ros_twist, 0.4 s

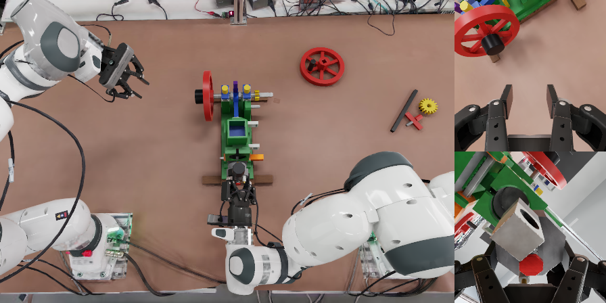R 181 11 177, 100 -2 2, 0 68 74, 71. L 427 318 297, -3 -42 -91, -86 48 -20, 43. Camera -47 30 1042, 33 2 -94, -1 -100 -3

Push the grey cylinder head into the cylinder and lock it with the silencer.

right_twist: {linear: {x: 0.024, y: -0.001, z: -0.028}, angular: {x: 0.01, y: 0.00, z: -0.01}}
right_gripper: {position: 0.031}
left_twist: {linear: {x: 0.000, y: 0.000, z: 0.001}, angular: {x: -0.01, y: 0.00, z: 0.01}}
left_gripper: {position: 0.043}
